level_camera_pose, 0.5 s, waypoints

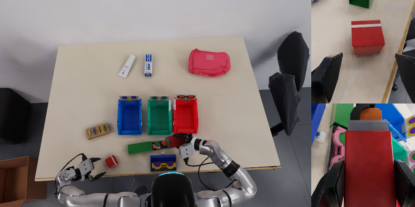R 89 913 226, -80 52 29, -15 -64 75, 46. L -253 992 124, 74 56 37, 45 -1 -89, 65. Camera 1035, 0 91 41, 100 0 0
R522728306420552529485436575046 L437748281574556537545499411065

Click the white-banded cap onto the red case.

R522728306420552529485436575000 L442752283571556543552499415056
